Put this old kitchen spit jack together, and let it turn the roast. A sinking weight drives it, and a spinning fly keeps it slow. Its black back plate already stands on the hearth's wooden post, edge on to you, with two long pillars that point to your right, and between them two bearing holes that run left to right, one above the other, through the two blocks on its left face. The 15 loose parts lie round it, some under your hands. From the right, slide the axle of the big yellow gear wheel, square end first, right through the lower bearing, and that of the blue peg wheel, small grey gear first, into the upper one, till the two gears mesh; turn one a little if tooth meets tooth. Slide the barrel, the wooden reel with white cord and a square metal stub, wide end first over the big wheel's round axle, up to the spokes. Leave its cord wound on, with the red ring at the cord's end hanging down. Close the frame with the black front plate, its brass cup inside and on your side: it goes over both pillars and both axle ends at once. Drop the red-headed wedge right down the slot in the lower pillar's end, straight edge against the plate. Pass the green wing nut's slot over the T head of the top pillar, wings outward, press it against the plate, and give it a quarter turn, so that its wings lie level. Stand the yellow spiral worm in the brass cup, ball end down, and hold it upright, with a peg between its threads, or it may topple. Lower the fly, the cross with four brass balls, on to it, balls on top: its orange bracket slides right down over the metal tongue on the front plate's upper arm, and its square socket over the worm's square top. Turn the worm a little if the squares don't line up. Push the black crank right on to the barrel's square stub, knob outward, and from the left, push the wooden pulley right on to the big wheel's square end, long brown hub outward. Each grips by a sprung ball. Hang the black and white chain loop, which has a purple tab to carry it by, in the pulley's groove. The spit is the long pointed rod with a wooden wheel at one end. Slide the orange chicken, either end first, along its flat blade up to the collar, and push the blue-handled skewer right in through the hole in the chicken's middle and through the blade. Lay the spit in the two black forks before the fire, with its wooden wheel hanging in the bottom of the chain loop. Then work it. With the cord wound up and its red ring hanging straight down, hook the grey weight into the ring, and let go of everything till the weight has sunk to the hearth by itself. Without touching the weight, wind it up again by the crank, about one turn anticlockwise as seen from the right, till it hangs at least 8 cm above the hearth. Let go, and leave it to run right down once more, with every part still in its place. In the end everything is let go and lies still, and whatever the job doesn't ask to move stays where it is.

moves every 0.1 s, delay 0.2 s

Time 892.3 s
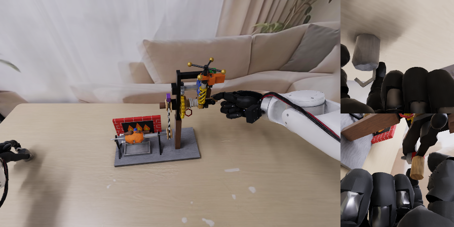C546 R535599363405477523506419441027e602558255 L357649338529582549412502548049e397581225

hold
hold
hold
hold
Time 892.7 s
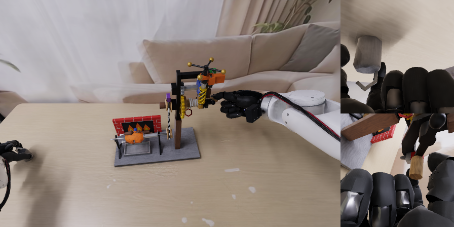C546 R535598363405477523506419441027e602558256 L357650338529582549412502548049e397581226

R500500500501499500471 L501501500500500500460
R500500500501499500471 L501500500500500500460
R500500499500500500492 L500501500500500500475
R500500499500500500492 L500501499500500500475
R499500499500500500492 L500501499500500500475
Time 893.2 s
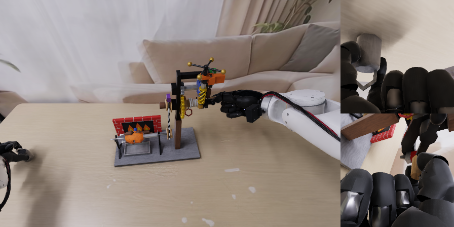C546 R535598363405477523505420441013e601558256 L357650339528582549412501548031e397581226

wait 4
R499496503
R499492507
R499487507
R499486504
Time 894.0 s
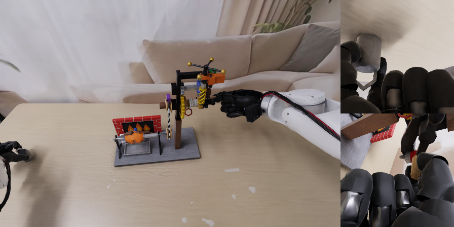C546 R535597364405477522506419441013e601557256 L357650339528582549412501548031e397581226

R500491502
R500496502
hold
hold
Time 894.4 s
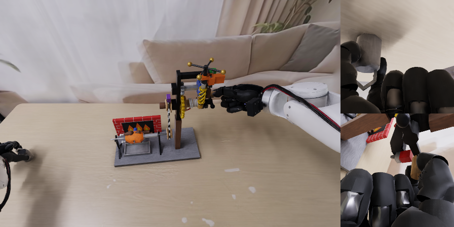C546 R535594365405477522506419441012e601556257 L357650339528582549412501548031e397581226

hold
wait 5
R500499500500500500524
R501500500500500500524
R501500500500500500512
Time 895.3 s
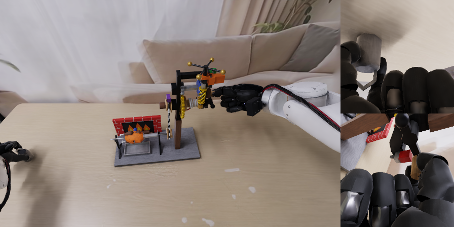C546 R535594365405477523506419441015e601556257 L357650339528582549412501548031e397581226

hold
hold
hold
hold
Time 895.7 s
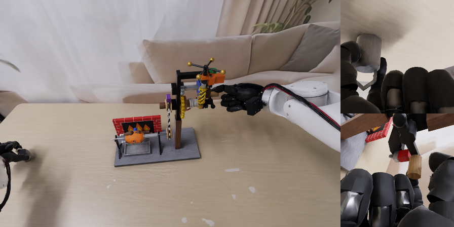C546 R535593365405477523506420441029e602556256 L357650339528582549412501548031e397581225

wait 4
R514505498500500500516 L501485500
R528510496500500500516 L501470500
R532512480499502498508 L518464507507499496490
R526510464498503497500 L535466513513498492490
R511504447498503497500 L553481513516498489490
